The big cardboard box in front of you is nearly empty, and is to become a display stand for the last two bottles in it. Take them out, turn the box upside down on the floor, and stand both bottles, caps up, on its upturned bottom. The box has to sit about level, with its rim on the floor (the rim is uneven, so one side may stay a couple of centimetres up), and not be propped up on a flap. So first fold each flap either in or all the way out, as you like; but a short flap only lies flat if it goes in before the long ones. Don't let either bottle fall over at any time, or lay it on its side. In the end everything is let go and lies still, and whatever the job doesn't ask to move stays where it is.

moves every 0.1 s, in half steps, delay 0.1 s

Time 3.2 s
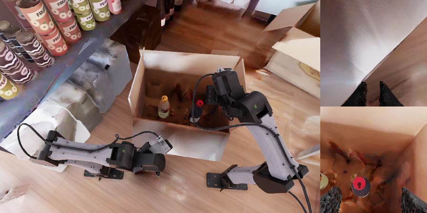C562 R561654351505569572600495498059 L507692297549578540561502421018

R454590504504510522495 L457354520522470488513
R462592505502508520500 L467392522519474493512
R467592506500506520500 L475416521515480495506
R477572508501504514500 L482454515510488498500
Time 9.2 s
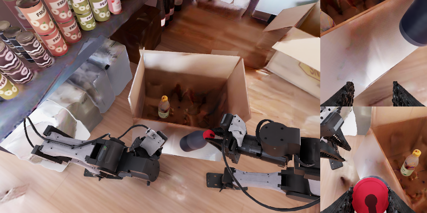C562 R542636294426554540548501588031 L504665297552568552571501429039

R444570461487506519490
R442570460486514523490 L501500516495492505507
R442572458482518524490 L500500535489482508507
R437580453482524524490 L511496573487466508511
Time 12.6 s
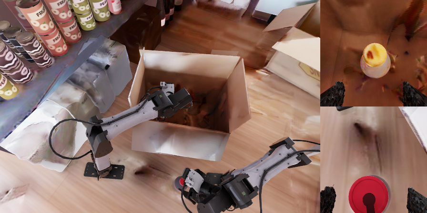C562 R530699269439572533550502587070 L512688358498577563600503499057

R510514498502498487500 L504498501
R510514498500498488500 L504498501
R510514498500496488500 L504498499
R510514498502496487500 L504498499
R509514496502496487500 L504498499
R510514498502498487500 L504498501
R510514498502498487500 L504498501
R510514498502498487500 L504498501
R510514498502498487500 L504498501
R517478505508496486500 L513512516501504496500
R524442512512494488500 L520526533501506492500
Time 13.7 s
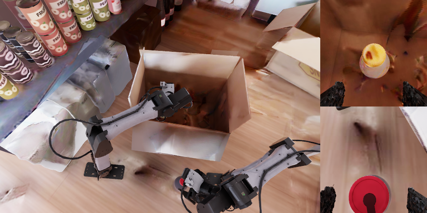C562 R530700269440572534550501587070 L512688358499577563600501499057

R506406513510490498495 L517546548501506494500
R489394516507488507495 L509570551
R474400525508490513492 L504572542497506505500
R465402531505492517495 L502562532497504507500
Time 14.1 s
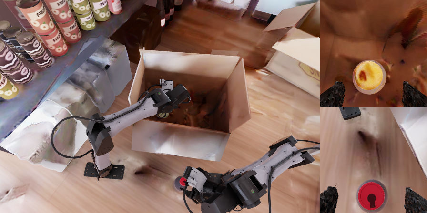C562 R529686269437570533547502588064 L513693365502577564600498500057

R465404543508498521490 L502542520499504504485
R462402550509502525493 L498532511499504504485
R469404565511510526489 L494526503499504504460
R473402578513516528493 L494522499497502507460
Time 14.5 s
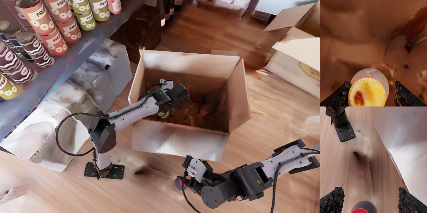C562 R525675277433564538551502586052 L513698369501577564600498500037

R485406588515524528489 L495518495497502507469
R494406592517528527492 L495518493497502507469
R505412595519532525489 L487458498510502508469
R514414599521536525493 L478402502523504512490
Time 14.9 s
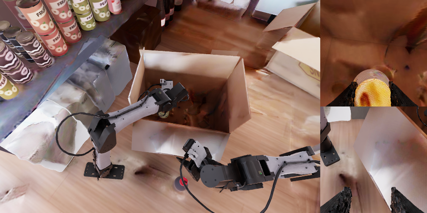C562 R524665291435556551563502578038 L513698370501577564600498500031

R520420600520538523491 L482342491532514508490
R526422599520538521494 L485288482541524503490
R530424598520538519491 L498262454541540493490
R532426598520538519494 L503252426538554485490
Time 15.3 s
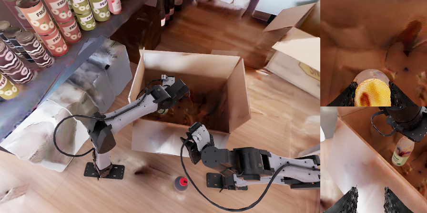C562 R528659306444548567577501563026 L513686369504574567600503491031

R532434596519536517492 L499254407539562481490
R529438594519536515495 L496268397537568481490
R529440594519534513493 L495286385535572481490
R530440596519532513495 L496296377535576481490
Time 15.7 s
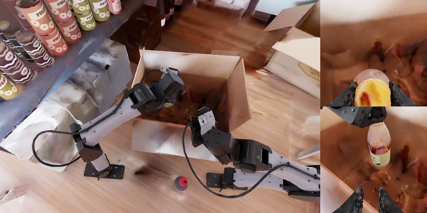C562 R534655321458543580589500546017 L515656357530563572593498463031

R534438599519532513494 L495306361535582477490
R534436598521532515500 L492312345532588474490
R532438596521530515500 L489328325530594472490
R530440598523528514500 L486340309527600469490
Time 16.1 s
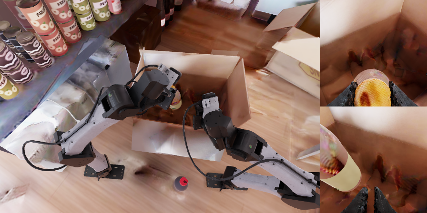C562 R542652337477538589597499526009 L517635339559555560572499430031

R533442602523530512500 L483382296522606474490
R531440604524530512500 L479418292518608476490
R525444605526528511500 L478458299517606481490
R524448608526530510500 L480486309517604481490
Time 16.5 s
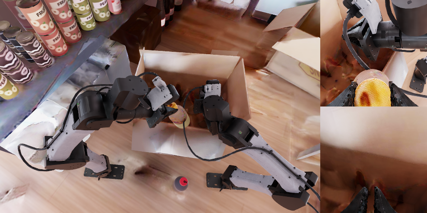C562 R548651352493534594600500508009 L516625312582550527531499405031

R511458608526526508491 L479526329518598487490
R501466606525524506491 L482548345516594487490
R481480597523516504500 L486560364517590483490
R466488592521510504500 L488564376517588481490
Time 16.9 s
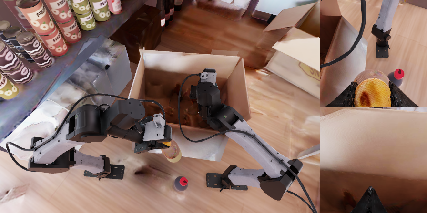C562 R548654368505530595600499495000 L511642288578561489487499401031

R453492590517498503500 L490570388516586477490
R450494592513492504500 L493576396516586475490
R469482589509490503500 L495586407513582473490
R484472582505490503500 L499592415511580474490
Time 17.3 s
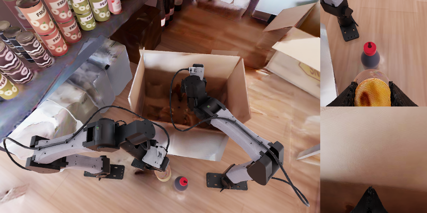C562 R542661381507530595600496494000 L507666275562571465452499412031

R496458578509492504500 L503598428507572472490
R500456577509492504500 L505602436505564473490
R500470569507494503500 L508582452501548473490
R500480565507494503500 L512562463499536474490
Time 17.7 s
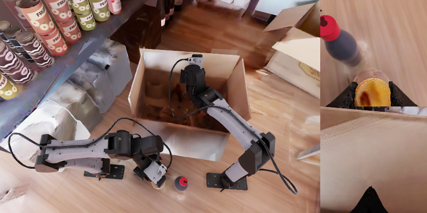C562 R542659392506529595600498494000 L504693268545576454430498429031

R505482517502494500500 L515528473495524474490
R508480474500496498500 L516510477494516479490
R506464446495482497500 L498518486499508494490
R511448427493470497500 L477536498504504509490
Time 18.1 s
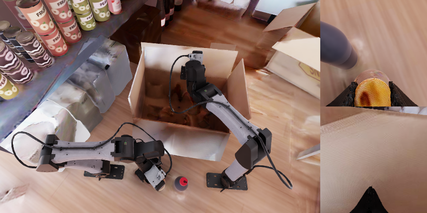C562 R543660395507531595600497494000 L505700267544575451425502434031

R514426430498466500500 L475536494502504510490
R520418442500468502500 L474538492500506510490
R515446469502482502500 L474532492500506510539
R515468493504494501500 L474526492500506510539
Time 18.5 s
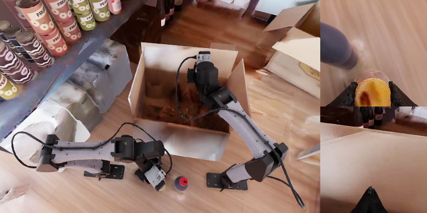C562 R545650384495531595600499506000 L505700267545575451425502434034

R506476501506498501500 L472526491500506512533
R504474501506498501500 L474522490500504510500
R504474501506496501500 L474520490500504510500
R504474501506498501500 L474518490500504510500
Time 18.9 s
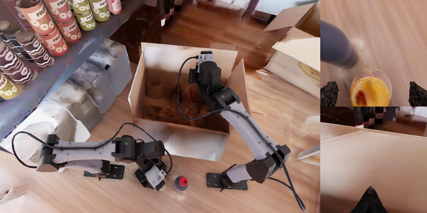C562 R546649384495532595600499506000 L505701267544576452425502434069

R504474501506498501500 L474518489498506511500
R504474501506496501500 L474518489498506511500
R505474503506498501500 L474516489498506511500
R504474501506498501500 L474516489497506509500
R504474501506496501500 L474516489497506509500
R504472501506498501500 L474516489497506509500
R504474501506496501500 L474514489497506509500
R504474501506498501500 L474514489497506509500
R504474501506498501500 L474514489497506509500
R504472501506498501500 L474516489497506509500
R505474503506498501500 L474516489497506509500
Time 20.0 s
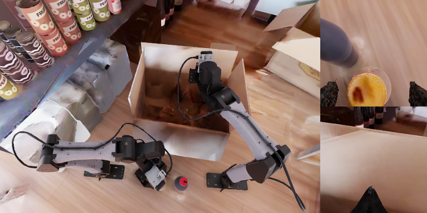C562 R546650384495532594600499506000 L505702268544576452425502434069

R505472503506498501500 L476514488497506509500
R505472503506498501500 L477512488497504507500
R504472501507496503500 L477512488497504507500
R505472503509498503500 L480512489497504507500
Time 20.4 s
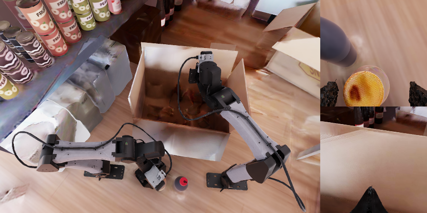C562 R546650384495533594600499506000 L504702268543577452425501434069

R504472501509496503500 L480510489497504507500
R505472503509496503500 L480510489497504507500
R505472503509498503500 L480510489497504507500
R504472501509498503500 L480510489497504505500
R505472503509496503500 L480510489497504505500
R505472503509496503500 L482508489497504505500
R502472502509496503500 L484502489
R504472501509498503500 L486502490
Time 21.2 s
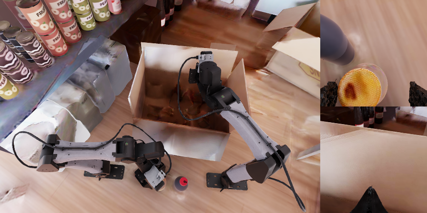C562 R546650384495533594600499506000 L503704267542577452425500434069

R505472503509498503500 L486502490
R505472503509496503500 L486500490
R505472503509496503500 L486500490
R505472503509498503500 L486500490
R503472504509496503500 L488500490
R505472503509496503500 L488500490
R505472503509498503500 L488500490
R502472502509496503500 L490500490
R505472503509496503500 L490500490
R505472503509498503500 L490500492
R504472501509498503500 L490500492
R505472503509496503500 L490500492
R505472503509496503500 L490500492
R502472502509496503500 L490500492
R502472502509496503500 L490500492
R505472503509498503500 L491498494
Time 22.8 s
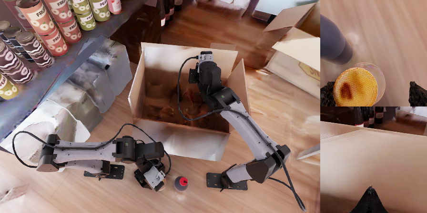C562 R546650384495533594600499506000 L503704267541578452424499435069

R505472503509496503500 L493498493
R503472504509496503500 L495498495
R502472502509496503500 L497500494
R504472501509498503500 L497498496
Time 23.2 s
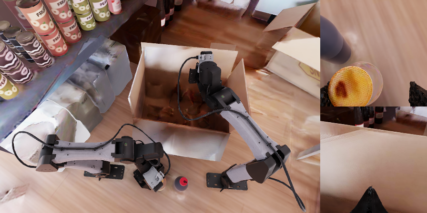C562 R546650384495533594600499506000 L502704267540578452424499435069

R505472503509498503500 L497498496
R504472491502484498500 L504492501498502500520
R507474481497472494500 L509484504498502500520
R521464468493462493500 L494460513494502503511
R534446453495458495500 L481436520489504506500
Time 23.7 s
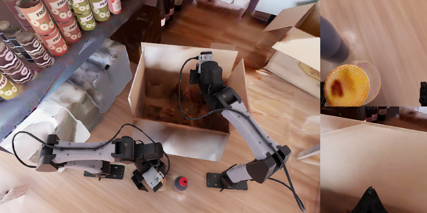C562 R547651383491536593599497511000 L501704267539578451424498436089

R549424442497454496500 L472410550486486499486
R555416433500450498500 L462402570485472495486
R563416432500450498500 L450406592487452486478
R562426430500450498500 L444402604492442477485
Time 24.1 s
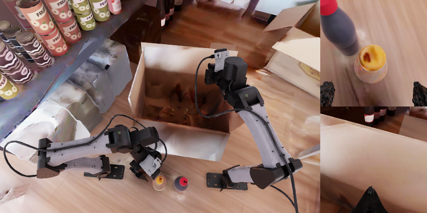C562 R559644378479541589597497525000 L499692277547575453432496427072

R561438434502452498500 L437408603501434469477
R560446436502452498500 L435414599506432468485
R562450438506456499500 L433416591516432467479
R562448440512458500500 L433414589522432465486
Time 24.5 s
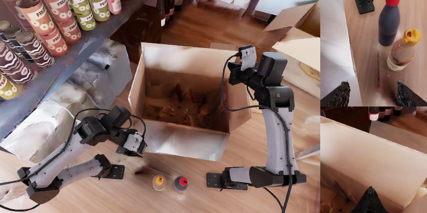C562 R577636371469543585593498536000 L488680296572567480468506405044

R561470446514460501500 L433410591530432466481
R562486450517460503500 L434406595535432467488
R557506453525458504500 L431396612538428465483
R548518453531456504500 L428390629538424463488
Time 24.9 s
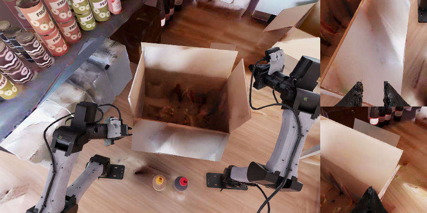C562 R594632364462538584590496542000 L475669313580554525516522404020

R525552449528452509500 L436390650531430458489
R508556444532450510500 L447392666524438451495
R484556448530452509500 L489418665501468441492
R473556454528458509500 L520444665484492434500
